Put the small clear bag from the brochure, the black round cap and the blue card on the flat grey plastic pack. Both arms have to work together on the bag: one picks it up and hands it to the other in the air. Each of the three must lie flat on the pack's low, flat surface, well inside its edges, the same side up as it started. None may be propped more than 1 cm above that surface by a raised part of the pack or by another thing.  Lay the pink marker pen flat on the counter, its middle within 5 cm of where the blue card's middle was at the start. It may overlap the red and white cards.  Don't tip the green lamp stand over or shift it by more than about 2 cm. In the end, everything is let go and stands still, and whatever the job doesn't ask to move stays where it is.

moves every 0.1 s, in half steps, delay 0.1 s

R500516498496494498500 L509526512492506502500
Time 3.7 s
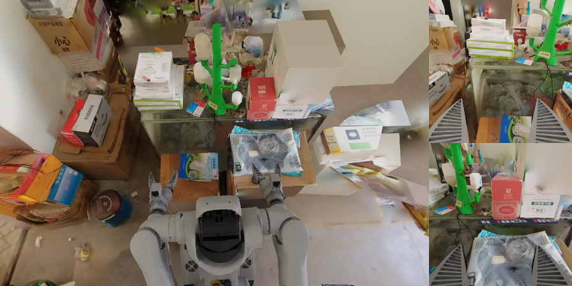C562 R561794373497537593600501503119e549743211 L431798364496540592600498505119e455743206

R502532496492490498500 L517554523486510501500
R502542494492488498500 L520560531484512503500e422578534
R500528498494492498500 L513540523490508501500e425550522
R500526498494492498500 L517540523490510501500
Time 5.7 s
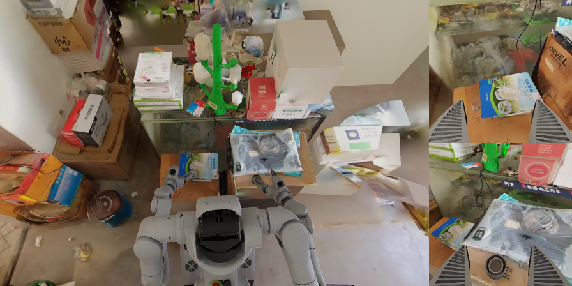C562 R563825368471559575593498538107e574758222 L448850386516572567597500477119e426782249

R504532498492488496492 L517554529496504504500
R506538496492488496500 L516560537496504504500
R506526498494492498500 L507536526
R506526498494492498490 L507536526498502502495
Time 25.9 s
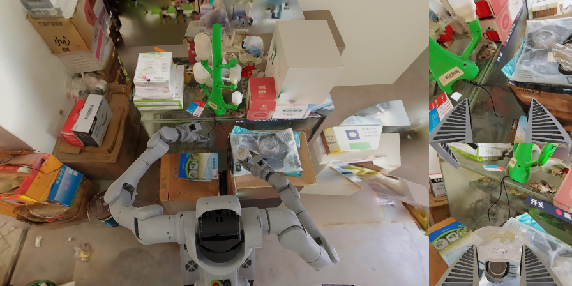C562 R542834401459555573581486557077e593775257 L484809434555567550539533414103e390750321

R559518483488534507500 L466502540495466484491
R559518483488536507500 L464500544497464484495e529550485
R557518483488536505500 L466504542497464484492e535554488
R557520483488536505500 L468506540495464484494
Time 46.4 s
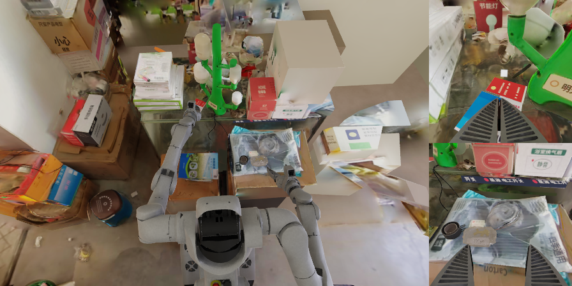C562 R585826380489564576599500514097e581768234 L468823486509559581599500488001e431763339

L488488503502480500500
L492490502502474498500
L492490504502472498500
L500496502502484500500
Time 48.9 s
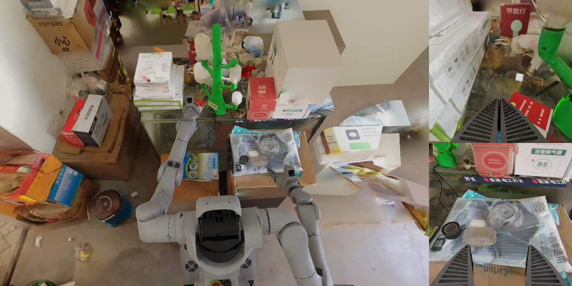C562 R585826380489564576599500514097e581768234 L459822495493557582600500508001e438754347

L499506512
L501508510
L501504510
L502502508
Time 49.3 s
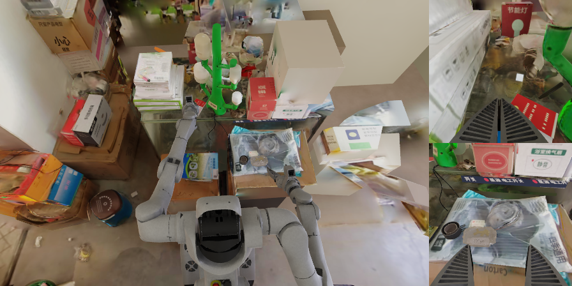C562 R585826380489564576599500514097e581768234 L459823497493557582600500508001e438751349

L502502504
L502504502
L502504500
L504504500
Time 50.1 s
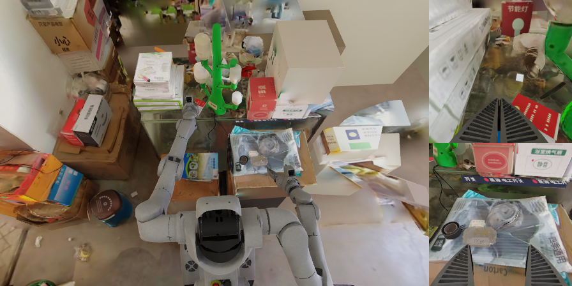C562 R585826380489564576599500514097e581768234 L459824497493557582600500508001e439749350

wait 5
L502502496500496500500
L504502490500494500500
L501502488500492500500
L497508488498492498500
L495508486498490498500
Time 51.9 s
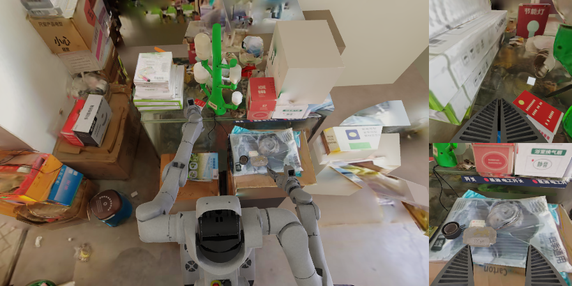C562 R585826380489564576599500514097e581768234 L456824491479556580597501525001e443757345

L497508482498494498500e494506496
L487506487498494500500
L489506487498494500500
L495506486
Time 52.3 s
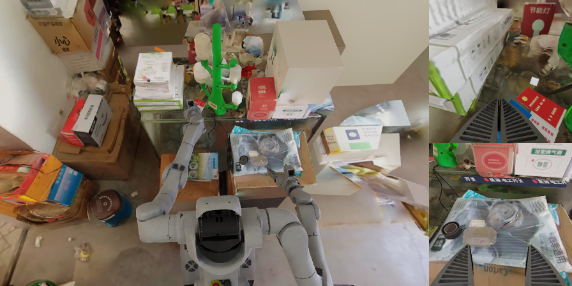C562 R585826380489564576599500514097e581768234 L455824489476556579596500529001e443758344

L497508484498496498500
L497510486
L498508492
L500508494
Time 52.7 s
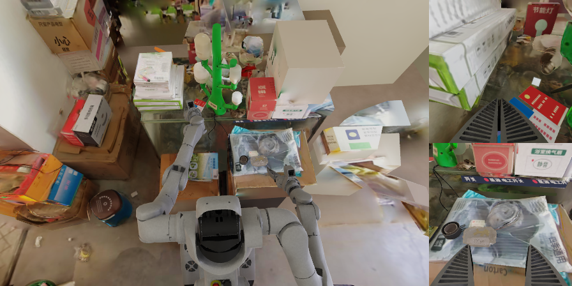C562 R585826380489564576599500514097e581768234 L455824487475556579595500530001e443760343

L500508496
L500506496
L498506496
L498506496
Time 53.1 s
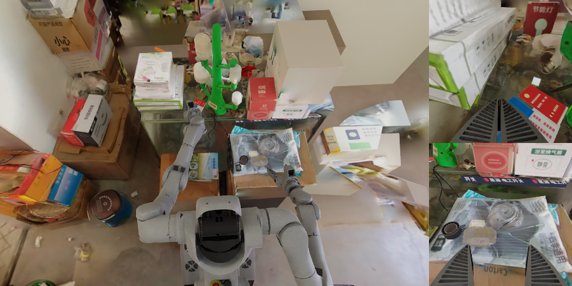C562 R585826380489564576599500514097e581768234 L455824487475557579595500530001e443760343

L498504496
L498504496
L498506496
L498508496
L498508496
L498506496
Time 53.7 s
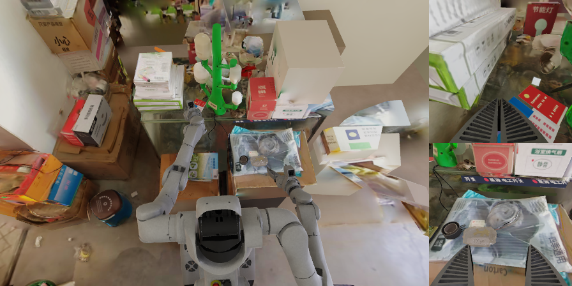C562 R585826380489564576599500514097e581768234 L455824487475557579595500530001e443760343

L498506496
L498504496
L500496496
L500488496
L516490505496514500500
L533496512494530500500
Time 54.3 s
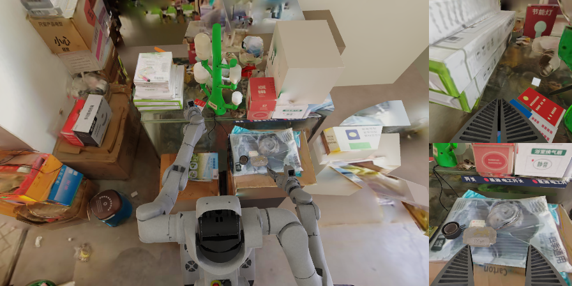C562 R585826380489564576599500514097e581768234 L456822487476557579596500529001e442759343

L531496516494536500500
L523496515494536500500
L508498508496520500500
L502498506496518502500
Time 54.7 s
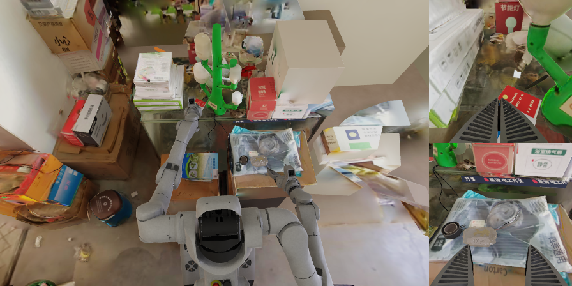C562 R585826380489564576599500514097e581768234 L463821491496560580600501504001e435756345

L516504505494530500500
L508502506492536500500
L500500508492532502500
L490496507496518502500
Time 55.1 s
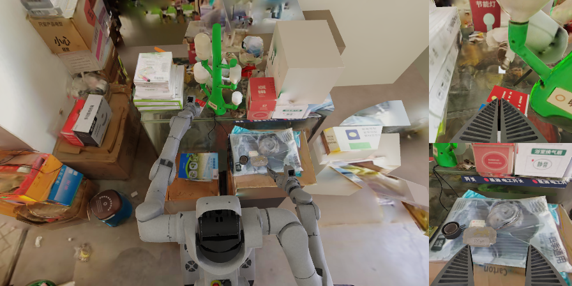C562 R585826380489564576599500514097e581768234 L469822491514563577598500483001e430751348

L488498507500508500500
L496506506500506500500
L496510504500506500500
L498502504
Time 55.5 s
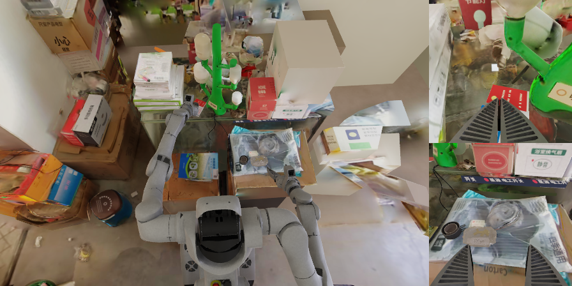C562 R585826380489564576599500514097e581768234 L468823492520564574597500475001e428746350

L494502504
L496502502
L498504502
L500504500
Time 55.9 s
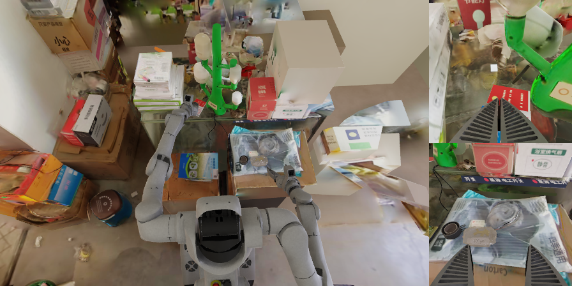C562 R585826380489564576599500514097e581768234 L468824492520564574597500474001e428745351

L500504500
L498506500
L498504498
L498504498
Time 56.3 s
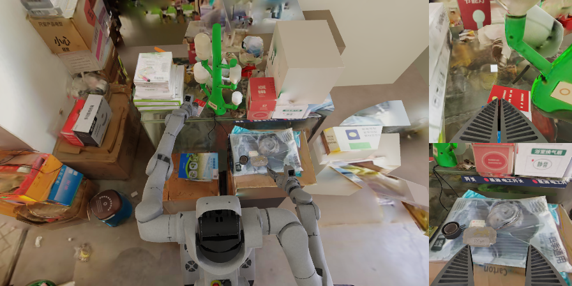C562 R585826380489564576599500514097e581768234 L468824493520563575597500474001e428745351

L498504498
L498504498
L498504498
L498504498
L498504498
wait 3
L496502496
L494502494
L489502489
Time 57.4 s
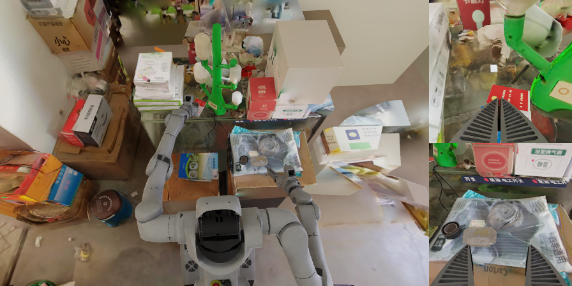C562 R585826380489564576599500514097e581768234 L468824492520563575596500473001e427746350

L487502487
L487504485
L489504483
L489502481
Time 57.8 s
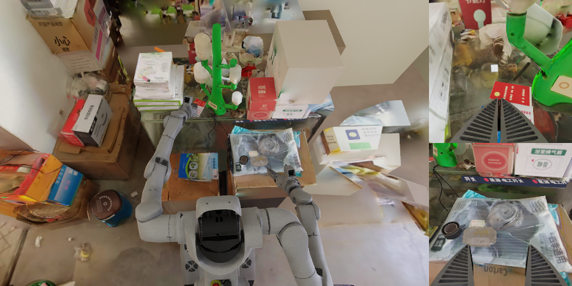C562 R585826380489564576599500514097e581768234 L466824490520563575596501473001e425749348

L489502481
L489502481
L491502484
L493502488
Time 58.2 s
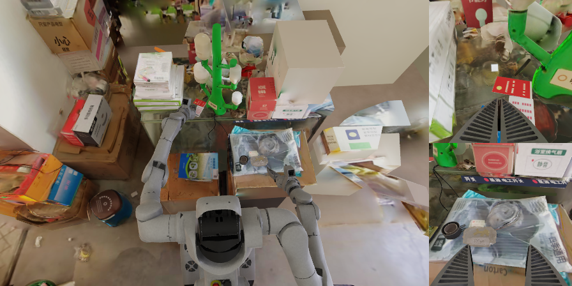C562 R585826380489564576599500514097e581768234 L464824487520563575596501474001e422752345

L496502492
L496502492
L495502490
L493502490
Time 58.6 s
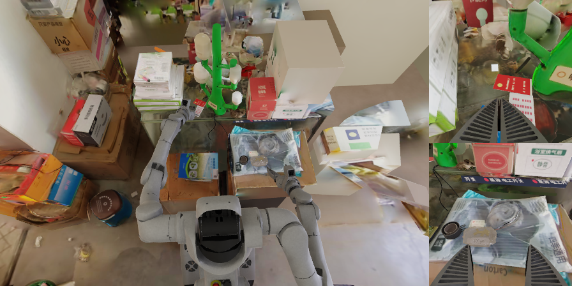C562 R585826380489564576599500514097e581768234 L463824485520563575596501474001e420754343

L493502490
L496502492
L498502496
hold
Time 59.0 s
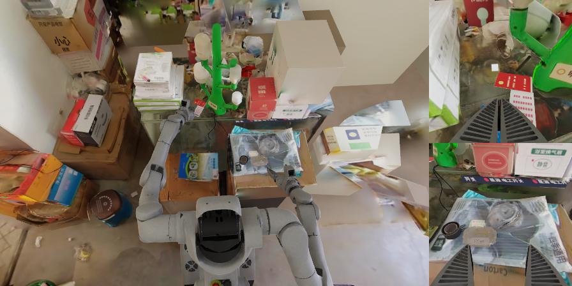C562 R585826380489564576599500514097e581768234 L462824484520563575596501474001e419755342

hold
L500494496498500500505
L498486496498500500505
L489482481498504500512
L482478469498508500511
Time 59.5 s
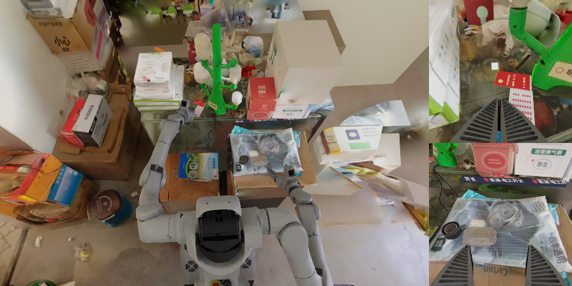C562 R585826380489564576599500514097e581768234 L462823483520564574596501473004e418755341

L476486461498512500518
L476488461496514500514
L481494475498508500508
L483496481498508502515
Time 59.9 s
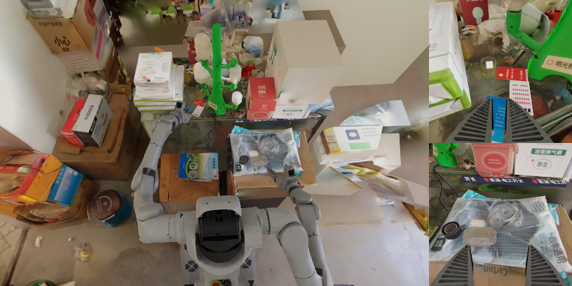C562 R585826380489564576599500514097e581768234 L458820476525566571594500466023e410754337

L489496477496514502514
L483492481498514502507
L486488493500506500500
L492490496500506500515
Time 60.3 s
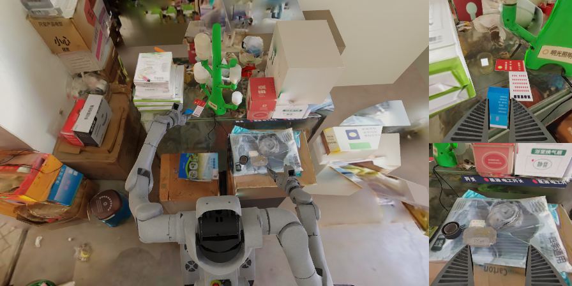C562 R585826380489564576599500514097e581768234 L455821472530568567591501459036e406752336

L498490494500508498515
L492490496500508500508
L494492498500508500500
L494490500500506500500
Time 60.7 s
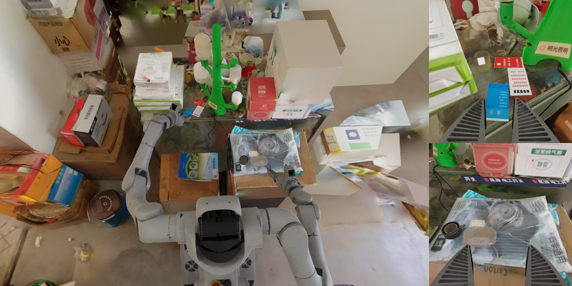C562 R585826380489564576599500514097e581768234 L454821469534569564589500454049e403750335

L492490500500506500500
L492490498500506500500
L492490502
L496492504
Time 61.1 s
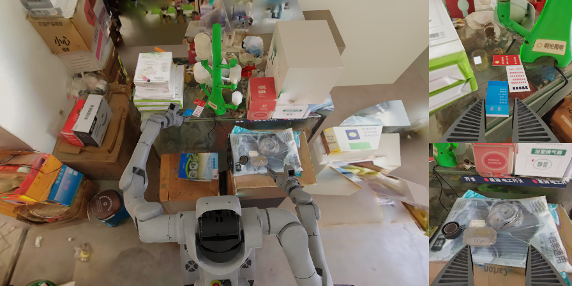C562 R585826380489564576599500514097e581768234 L452821468535570562587499451049e402748336

L502494504
L502494504
L502494504
L502494504
L502494504
L502494504
L502494504
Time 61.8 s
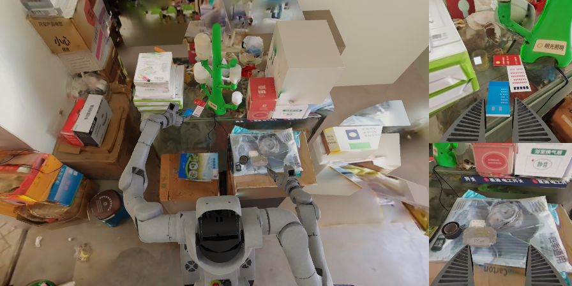C562 R585826380489564576599500514097e581768234 L452820468536570562587499451049e401748335

L500496502
hold
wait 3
L504506506
L505512510500496500500
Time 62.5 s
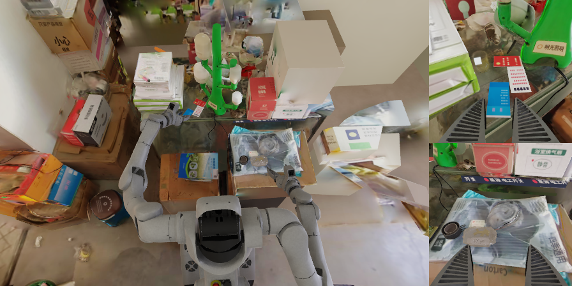C562 R585826380489564576599500514097e581768234 L452820469535569563587500451049e402748336

L507512510
L505510510500496500500
L503508510
L506506508502496500500
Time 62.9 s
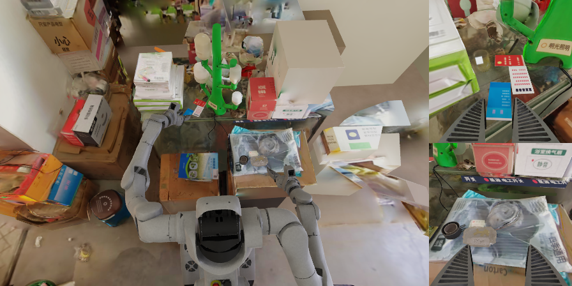C562 R585826380489564576599500514097e581768234 L453822470534570563588500453049e403748337

L502504506
L502506502
L502504502
L500506500
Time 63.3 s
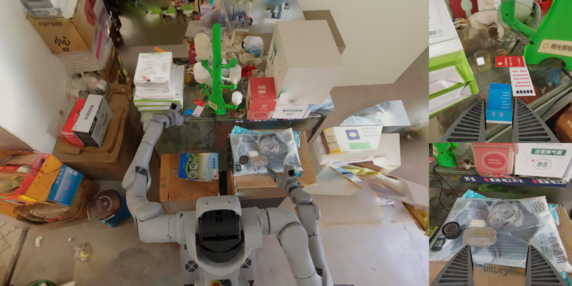C562 R585826380489564576599500514097e581768234 L453823471533569564589500454049e404749337

L500506500
L500508500
L500506500
L500506500
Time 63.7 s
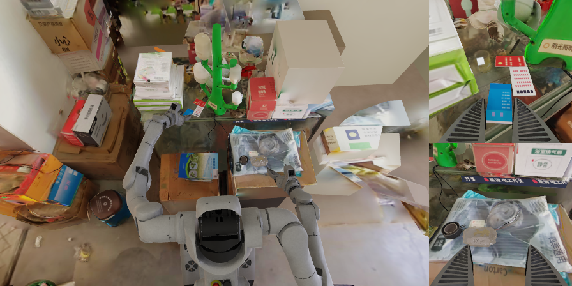C562 R585826380489564576599500514097e581768234 L453824472533569564589500454049e405749337

L500504500
hold
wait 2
L500502500500500500495
L500504500500500500495
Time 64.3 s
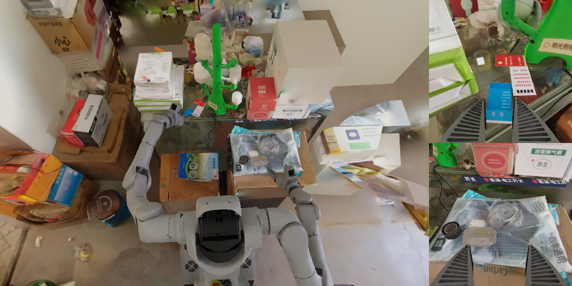C562 R585826380489564576599500514097e581768234 L453824472533569564589500454048e405749337

L500502500500500500495
L500502498498500500495
L500502498498500500495
L500500498500500500495
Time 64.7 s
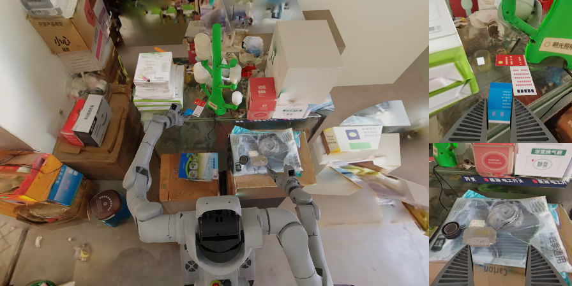C562 R585826380489564576599500514097e581768234 L453824472533569564589500454041e405749337

L502502498500500500495
L500502498500500500495
L498502498498500500495
L498502498498500500495
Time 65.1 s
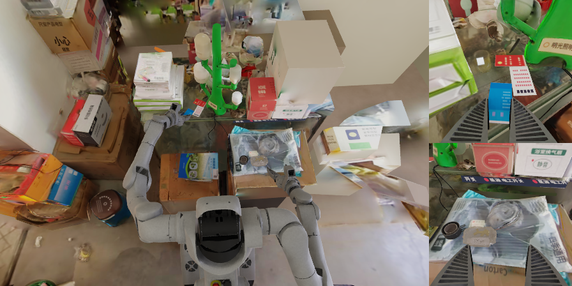C562 R585826380489564576599500514097e581768234 L454824472533569564589500454038e405749337

L498502500500500500509
L496490494
L495478488
L492476466
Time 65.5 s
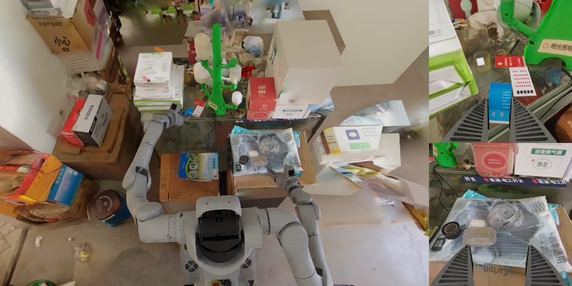C562 R585826380489564576599500514097e581768234 L453822471533569565589501454038e404749336

L491480445
L515494439
L541504442
L540508460
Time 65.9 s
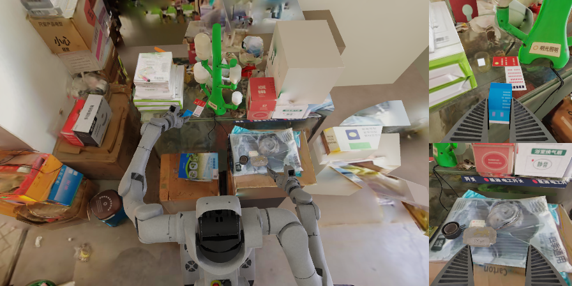C562 R585826380489564576599500514097e581768234 L454817463533568565589501454038e400753330

L550508468
L561504473
L578504468
L549504478
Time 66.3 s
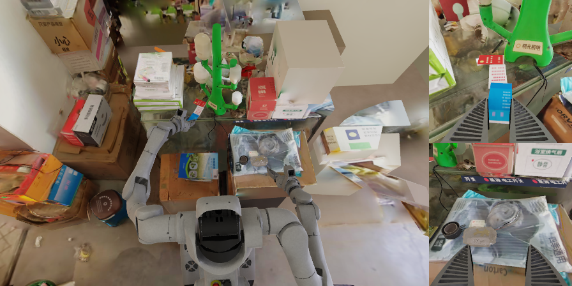C562 R585826380489564576599500514097e581768234 L466818457532569565589501454038e404759328

L551506477
L559506473
L578506468
L549504478
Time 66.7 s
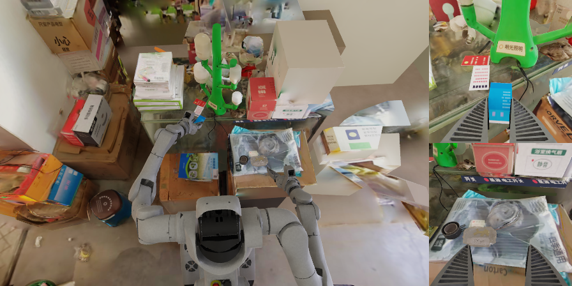C562 R585826380489564576599500514097e581768234 L475819454532569565589501455038e408763328

L549508476e516508503
L560514471e522512503
L572514470
L574516470
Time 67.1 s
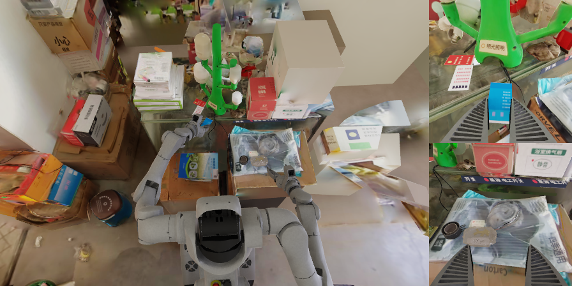C562 R585826380489564576599500514097e581768234 L487820449532568565589501455038e414767328

L574520466
L570522467
L570526467
L568528467e532514500
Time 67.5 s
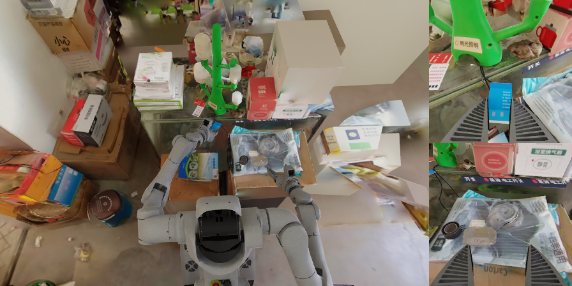C562 R585826380489564576599500514097e581768234 L499824444533569565589501454038e421771327

L568526471e530510500
L537516484
L543516482
L553524477
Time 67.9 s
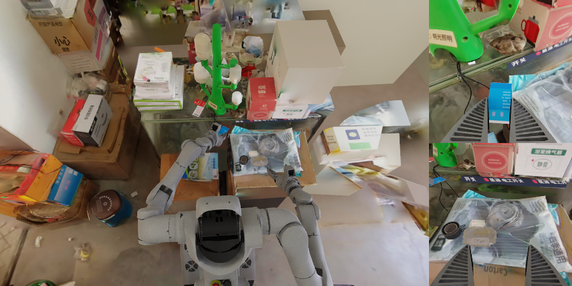C562 R585826380489564576599500514097e581768234 L510828439533569565589501454038e426773326

L568528471
L541518482
L541516482
L549522480e528502503
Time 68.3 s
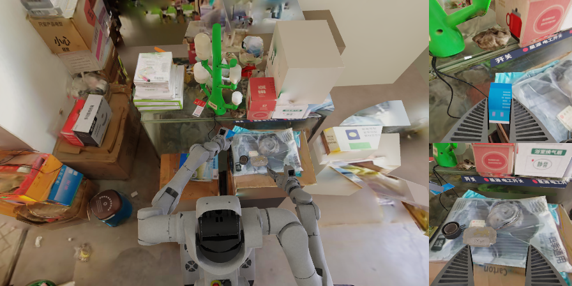C562 R585826380489564576599500514097e581768234 L520833435533569565589501454038e433775325

L566528471e536504502
L539516484
L539516484
L549526482
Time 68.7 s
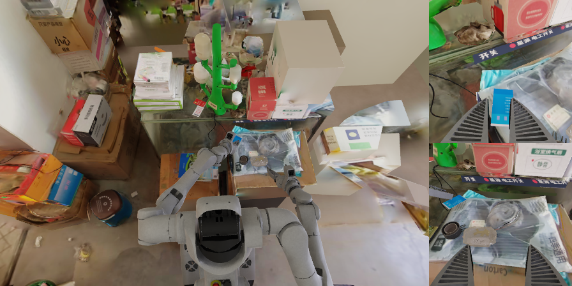C562 R585826380489564576599500514097e581768234 L530837431533569564589500454037e438776325

L557530477
L543530486
L528530493
L520528497
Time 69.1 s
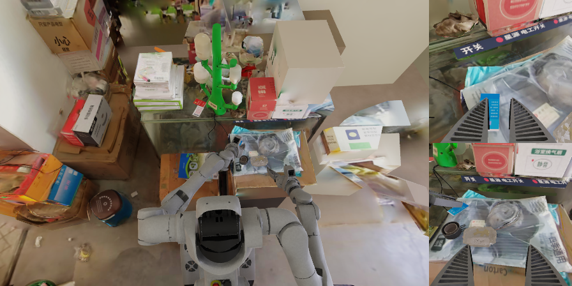C562 R585826380489564576599500514097e581768234 L538843428533569564589500454037e444777324

L516516497
L512512499
L510514501
L510514502
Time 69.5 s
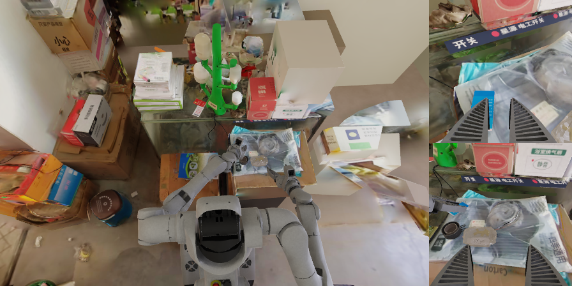C562 R585826380489564576599500514097e581768234 L541848427533569564589500454037e446777324

L508510502
L508508500
L508508500
L508508500
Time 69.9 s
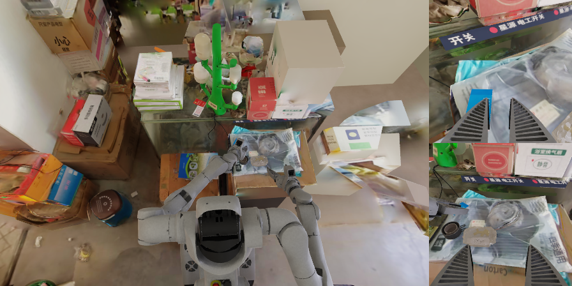C562 R585826380489564576599500514097e581768234 L542850427533569564589500454037e447776324

L508506502
L506504502
hold
hold
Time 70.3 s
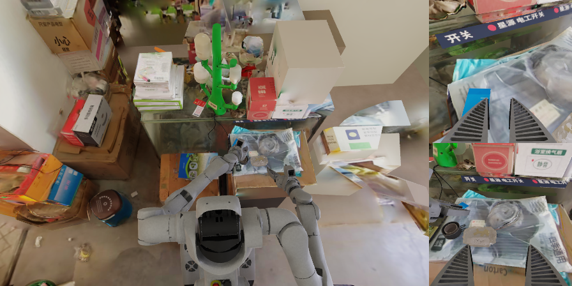C562 R585826380489564576599500514097e581768234 L543851428533569564589500454037e448776325

hold
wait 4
L500500500500500500514
L500500500500500500513
L500500500500500500507
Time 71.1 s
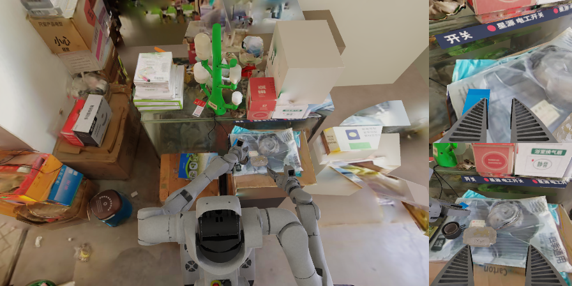C562 R585826380489564576599500514097e581768234 L543851428533569564589500454045e448776325

hold
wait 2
L490464496
L480426493
L452422496500496500500
